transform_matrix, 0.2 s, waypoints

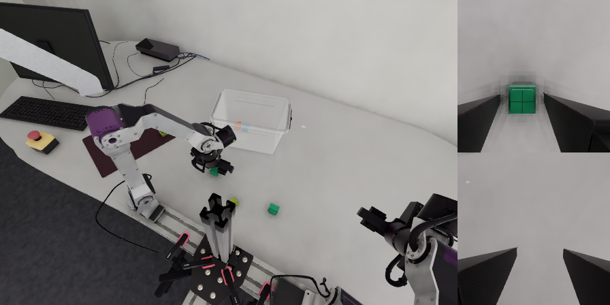R 228 -339 189, 56 -12 -82, -20 -98 1, 59. L 250 180 23, 19 1 -98, 3 -100 0, 54. Camera -83 -64 716, 51 28 -82, 48 -88 0
right matrix: 0.806 -0.197 0.559 0.228 -0.157 -0.980 -0.120 -0.339 0.571 0.009 -0.821 0.189; gripper: 0.059
left matrix: 0.982 0.033 0.187 0.250 0.032 -0.999 0.008 0.180 0.187 -0.002 -0.982 0.023; gripper: 0.054

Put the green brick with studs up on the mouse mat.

right matrix: 0.806 -0.197 0.559 0.228 -0.157 -0.980 -0.120 -0.339 0.571 0.009 -0.821 0.190; gripper: 0.060
left matrix: 0.983 0.033 0.181 0.250 0.033 -0.999 0.003 0.180 0.181 0.003 -0.984 0.018; gripper: 0.011
